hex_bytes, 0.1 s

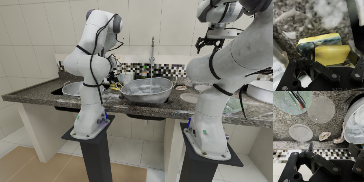R 460 55 813, 8 89 45, -98 -1 18, 88. L -243 410 1197, 19 97 16, -81 6 58, 88. Camera 628, 0 37 93, 100 0 0

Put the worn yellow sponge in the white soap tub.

8008008008008008000007FF801811800800800000
